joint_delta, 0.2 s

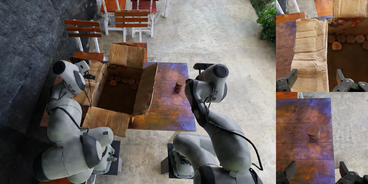R joints -5 -49 -3 -159 -1 132 -5, 390 -333 342, 38 -3 -92, -2 -100 2, 87. L joints 16 -38 2 -158 -17 143 39, 429 397 320, 46 -7 -89, -17 -99 -1, 81. Camera -188 20 1242, 49 2 -87, 5 -100 0

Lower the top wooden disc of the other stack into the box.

R504607517550511517536500 L538461516514522447485507
